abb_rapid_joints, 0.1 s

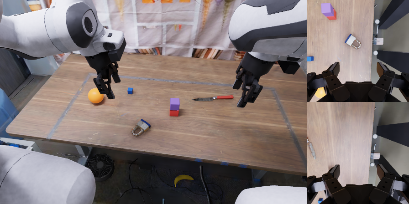R joints 4 -32 0 -152 6 122 45, 368 -204 284, 2 9 -100, -100 -2 -2, 75. L joints -5 -31 4 -155 -13 126 49, 368 201 266, 4 -21 -98, -100 -3 -3, 75. Camera -117 -2 703, 70 10 -70, 14 -99 0
T_ROB_R: MoveAbsJ [4.3,-31.5,-0.1,-152.1,5.8,121.6,44.9], vmax, fine, tool0;
T_ROB_R: g_MoveTo 74.8;
T_ROB_L: MoveAbsJ [-5.1,-31.1,3.8,-155.3,-12.7,126.1,49.0], vmax, fine, tool0;
T_ROB_L: g_MoveTo 74.8;

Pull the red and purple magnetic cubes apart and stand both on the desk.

T_ROB_R: MoveAbsJ [9.1,-14.9,0.2,-145.5,13.6,130.4,43.2], vmax, fine, tool0;
T_ROB_R: g_MoveTo 75.0;
T_ROB_L: MoveAbsJ [-13.7,-13.2,10.5,-151.3,-32.5,136.6,63.5], vmax, fine, tool0;
T_ROB_L: g_MoveTo 75.0;
